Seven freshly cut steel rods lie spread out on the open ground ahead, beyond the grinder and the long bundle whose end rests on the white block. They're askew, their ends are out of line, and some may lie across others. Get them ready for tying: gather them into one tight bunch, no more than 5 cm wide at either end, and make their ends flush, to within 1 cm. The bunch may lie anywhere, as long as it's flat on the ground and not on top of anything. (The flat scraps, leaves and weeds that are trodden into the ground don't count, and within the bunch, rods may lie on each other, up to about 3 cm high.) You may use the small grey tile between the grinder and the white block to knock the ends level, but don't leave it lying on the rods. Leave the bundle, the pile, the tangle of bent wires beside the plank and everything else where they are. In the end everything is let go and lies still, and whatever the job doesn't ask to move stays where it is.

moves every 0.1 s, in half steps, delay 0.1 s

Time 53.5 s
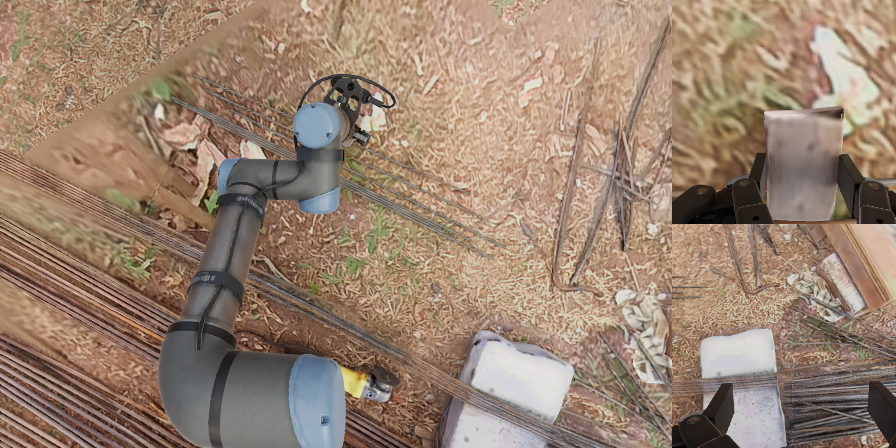C585 R603637133521588542589500455088 L489753317514595527588500453049

L520506533509500496490
L508502512
L503502505
hold
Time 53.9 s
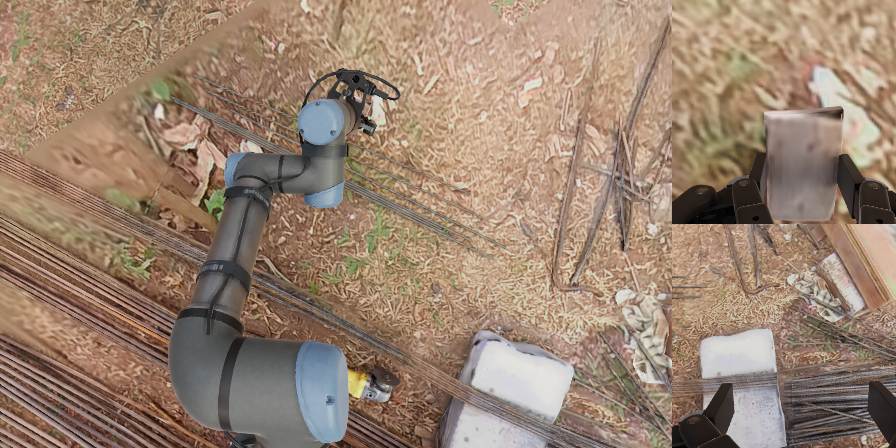C585 R603637133521588542589500455088 L491754321516594530588500453049

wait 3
L500502500
L500504500
L501510497498500501490
L501516497
L496520487
L490522478496500502490
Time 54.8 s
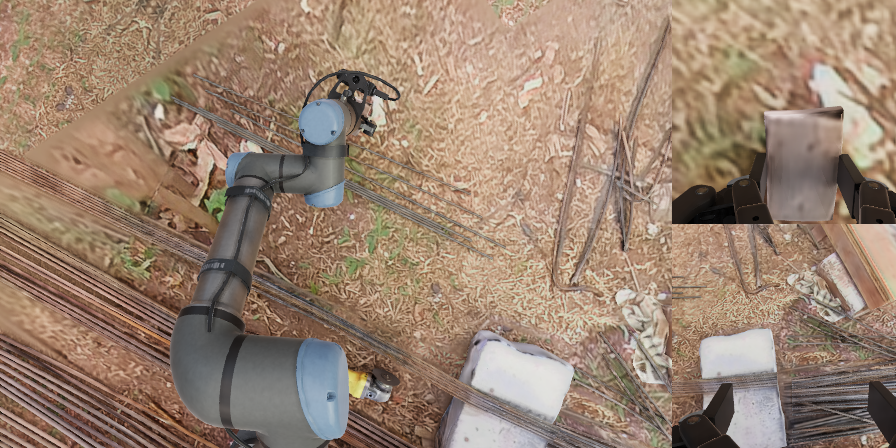C585 R603637133521588542589500455088 L491757321516594530588500453049

L479516457
L470508446
L464504431
L462502430
